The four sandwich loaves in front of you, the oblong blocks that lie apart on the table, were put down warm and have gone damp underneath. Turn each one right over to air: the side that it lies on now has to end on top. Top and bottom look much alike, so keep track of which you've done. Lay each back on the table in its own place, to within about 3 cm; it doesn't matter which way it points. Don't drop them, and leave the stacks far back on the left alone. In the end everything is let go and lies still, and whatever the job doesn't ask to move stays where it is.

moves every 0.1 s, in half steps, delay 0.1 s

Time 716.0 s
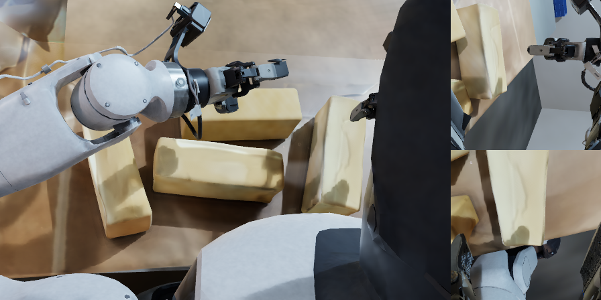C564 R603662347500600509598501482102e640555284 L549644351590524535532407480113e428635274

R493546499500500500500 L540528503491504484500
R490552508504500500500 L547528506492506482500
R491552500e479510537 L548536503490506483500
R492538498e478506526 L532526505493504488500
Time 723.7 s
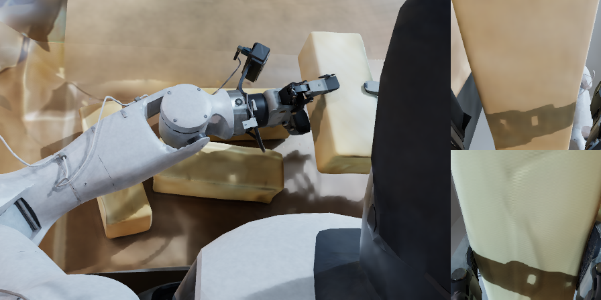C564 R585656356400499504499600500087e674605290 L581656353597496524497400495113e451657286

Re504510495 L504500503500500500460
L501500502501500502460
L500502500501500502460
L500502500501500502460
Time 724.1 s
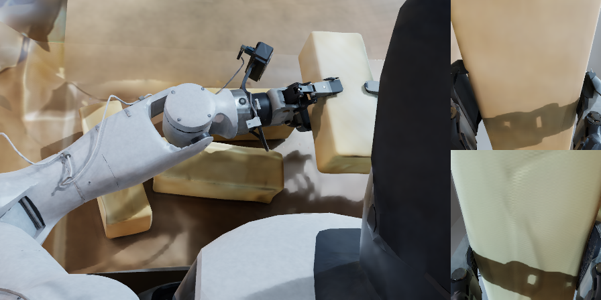C564 R586656356400498504498600500087e675606290 L582655354597495524496400495086e452657287

L500502500499500503460
R498500501500500500523
R498500501500500500523
R498500501500500500519
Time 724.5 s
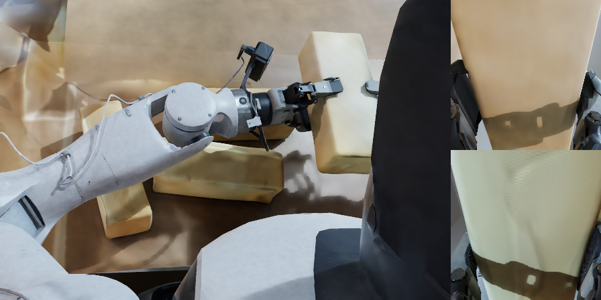C564 R585656356400498504498600500097e675606290 L582656354597497524498400496086e452657287

R502504499 L498496501
R502506499 L498494501
R502504499 L500494500
L500494500
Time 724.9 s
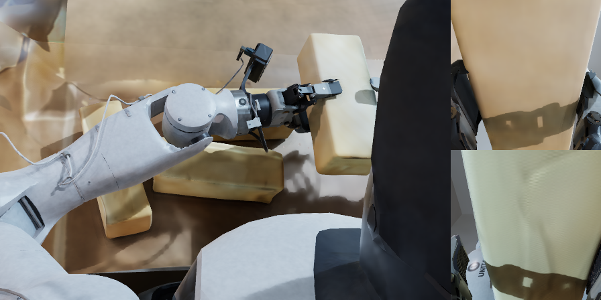C564 R585656356400498504498600500108e675606290 L582657354597497524498400496086e452657287

R519502501 L501494502
R536502503 L501496502
R558500509500504500500 L500498500500500504490
R569498510501506497500 L500498500500502509490
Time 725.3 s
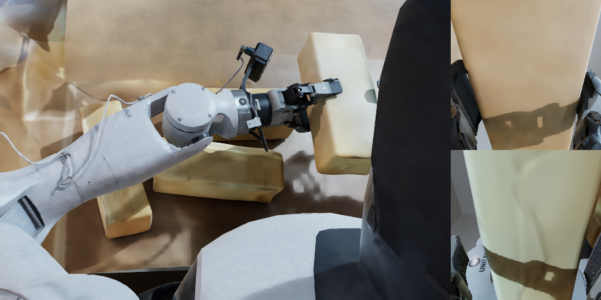C564 R590656356400498504498600500108e676608287 L582656354597498524499400496086e452657287

R560496510501506497500 L500498500500502509490
R558490509504514491500 L502502499498506522490
R565488510506524485500 L503504498496508534490
R561476512508526489500 L508498498501510538490
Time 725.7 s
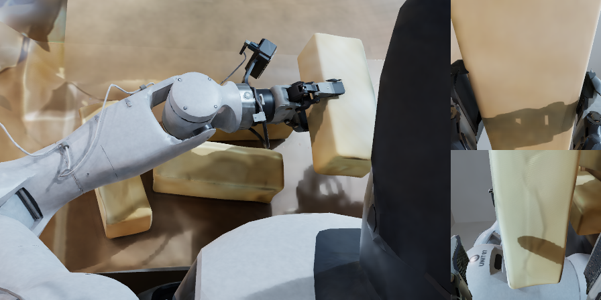C564 R604657358401506511506600499108e680614276 L582658353597510521511401497086e452653291

R551468513510522494500 L513498495501510538490
R544466512513520495500 L518498492501510538490
R541480507508518493500 L522496490503510537490
R534488504503514494500 L526498493503510539490
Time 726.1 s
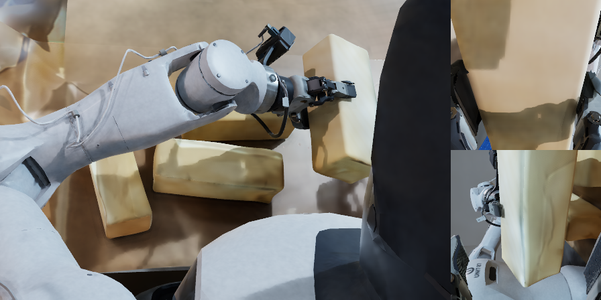C564 R615653359404513527514599503108e680634257 L584659352592537514538408496086e455644300

R531492503503512494500 L527500494503510539490
R526492502503510494500 L527500494503510539490
R522494502502510495500 L525502495503510539490
R517494502502508495500 L525502495506510540490e560402547
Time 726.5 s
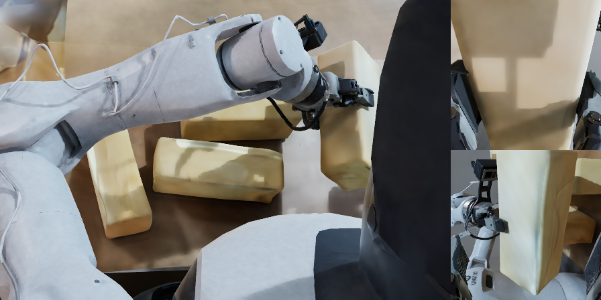C564 R622651360408517535519598503108e679638251 L589660349579561508561422491086e465632311

R516496500503506496500 L524502498506508540490e565390539
R514496501503506496500 L520502503509508541490
R513498502 L520502503509508541490
R510496501501504497500 L518512504509506541490
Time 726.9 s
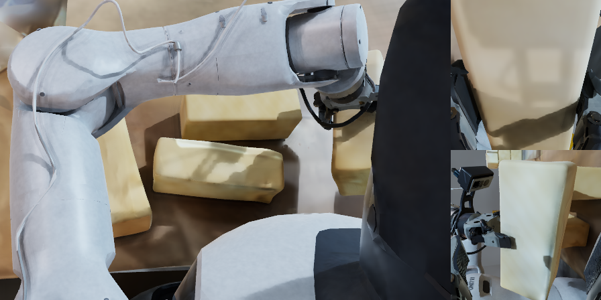C564 R625650360410519539522597503108e678640249 L594661347560580505579441483086e480613318

R512498500 L516520505511506540490e593402494
R509498500502504499500 L508544507512506542490e595420486
R507500501 L504562511513504543490
R504498500501502497500 L497574511511500540490
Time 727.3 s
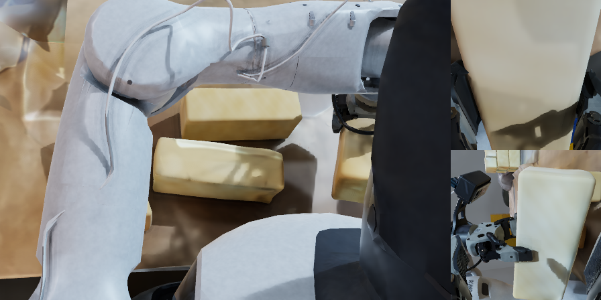C564 R627650360411520542524597503108e678640248 L598668346536593506591466474086e498597317

R504498500 L495572512510498535490
L493558513508496527490e571488475
R503500498 L492554514507496517490
Re495510496 L489552517507498512490
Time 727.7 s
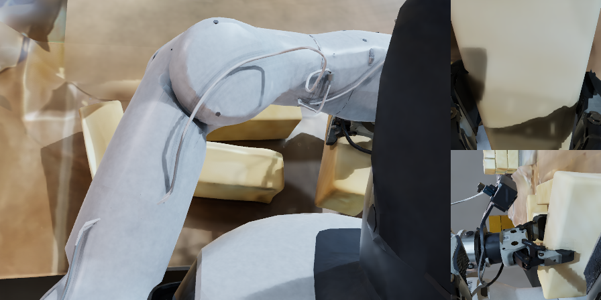C564 R628650360412521543525597504108e677640247 L598682345517598511595487472086e514595313

R504500500500502500500e495510496 L490552510504496511490
L492532507502496508490
L491526509e513500495
L492526514e509500495
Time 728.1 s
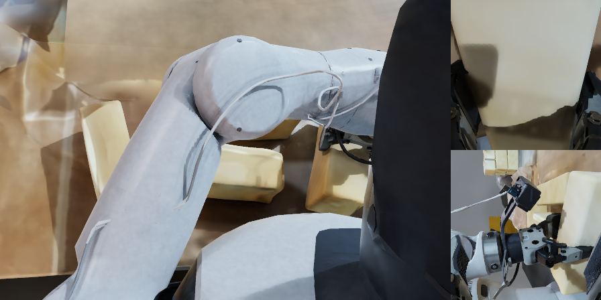C564 R629650360412521543525597503108e677641247 L597690346512599512596492472086e519599312

R500500500 L489524513
R502500499 L491518512
L492516507
L493512508
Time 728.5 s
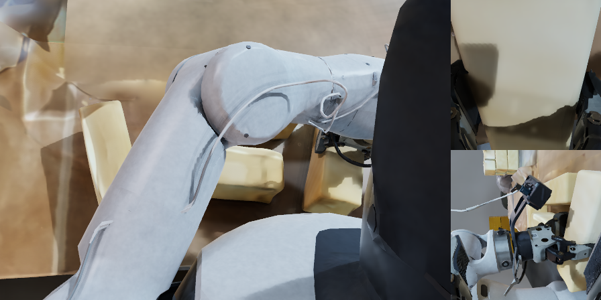C564 R629649360412521543525597503108e677641247 L597694346511599512596492472086e520600311

R501500502499502498500 L493512508
L493512508e507496496
R500500500 L491512509e505496497
R502500499 L492510514
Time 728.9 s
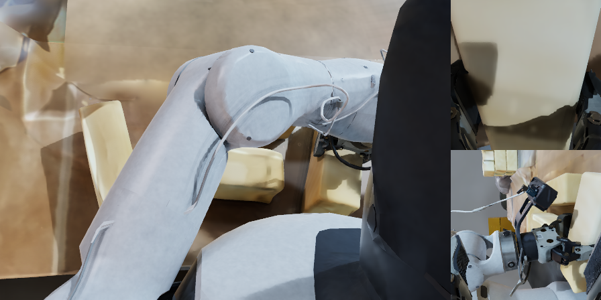C564 R629649360413522544525597503108e677641247 L597697346512599512596492473086e521601311

L492506514
L494504506
L492500507
L493500508
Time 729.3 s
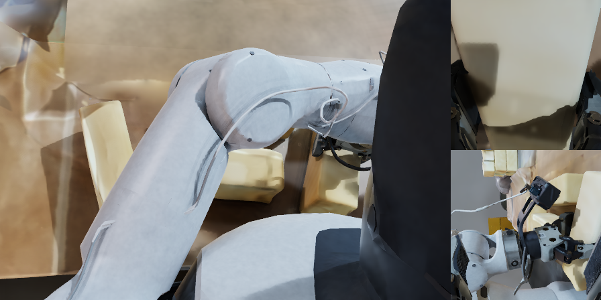C564 R629649360413522544526597503108e677642247 L597698346511599512596492472086e521601311

L491500509
L492498511
L495500507
L496500505
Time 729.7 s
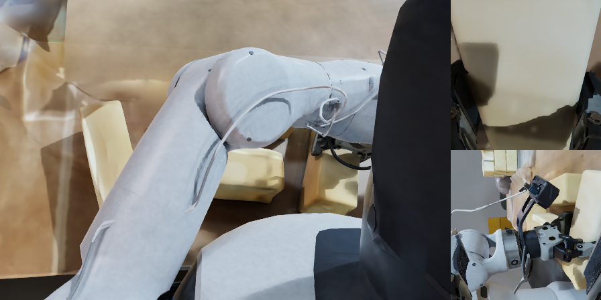C564 R629649360413522544526597503108e677642247 L597698347511599513596493473086e521602311

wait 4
L500504500
L500510500
L500508500500500500514
L502504499500502500512
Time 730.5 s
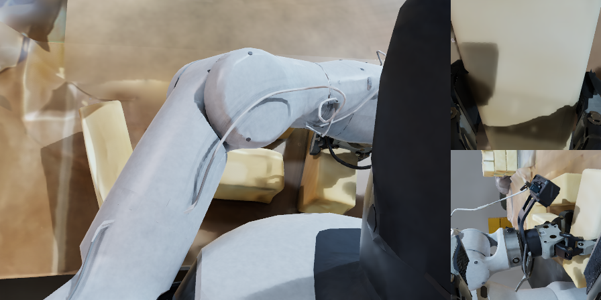C564 R629649360413522544526597503108e677642247 L596698347510599513596493474086e521602312

L502504499500502500510
L501502497
L500504496
L500504496
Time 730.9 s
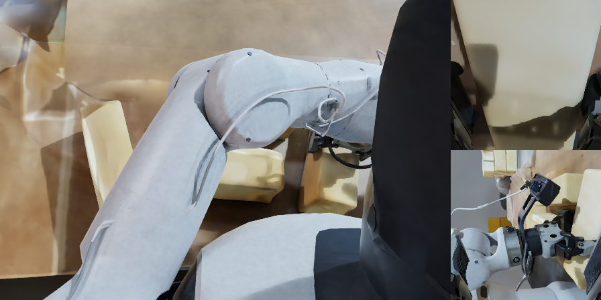C564 R629649360413522544526597503108e677642247 L596699348511598514596493473097e521602312

L500502496
L501478497
L499454498
L499434503
L499430503
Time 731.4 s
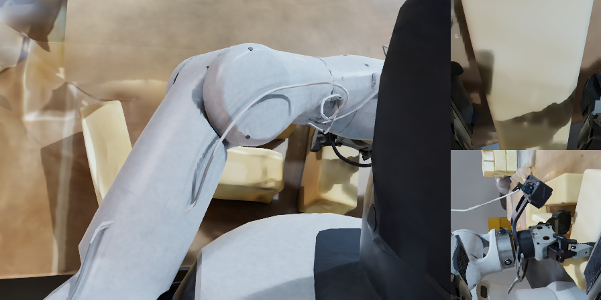C564 R629649360413522544526597503108e677642247 L596693347510599513596494473097e520599311

R492502502501498502500 L484454509502508499500
R484502504499496503500 L469480515502516499500e475460500
R470504508498490505500 L445490521501526502500e461458503
R462504510498486508500 L430490527502534503500
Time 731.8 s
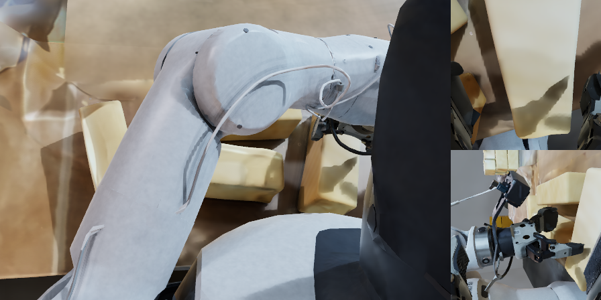C564 R627650361412520542524597503108e677641248 L593686348513598512593493464097e516591311

R473506506498490505500 L450492521501520502500
R473506508498492505500 L451494518501522502500
R462506510498488508500 L441496521501534502500
R473506506497490504500 L452496520501520502500
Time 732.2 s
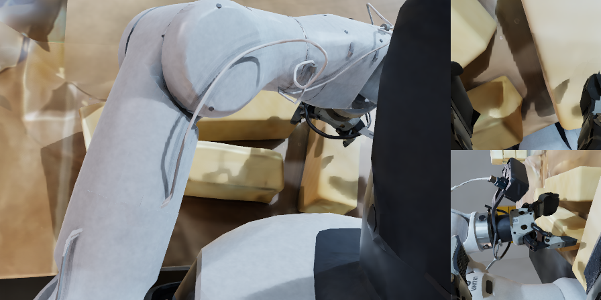C564 R620651363408516535518598504108e679637254 L583685352514599510583494444097e508585312

R474506507497492504500 L454498516500522500500e455500509
R463504511498488508500 L444500519500534500500e444500510
R455510509497484506500 L435502522500536500500
R457514510496486505500e496342605 L435504520501538502500
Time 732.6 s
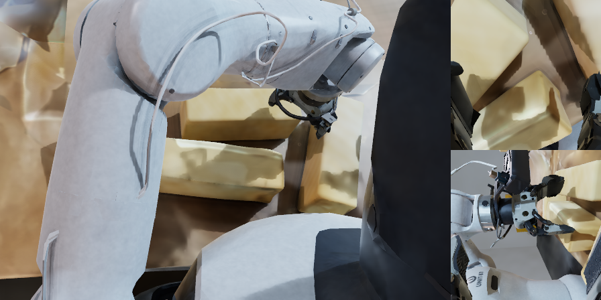C564 R612651364404510527511599504108e681627264 L573684356516598507568495427097e498584313

R459516509495486503500e479362610 L436504522501538502500
R458530507491484500500 L437504523501536502500
R455524505493484504500 L444504522501534502500
R460520506496486505500 L453504519500532500500
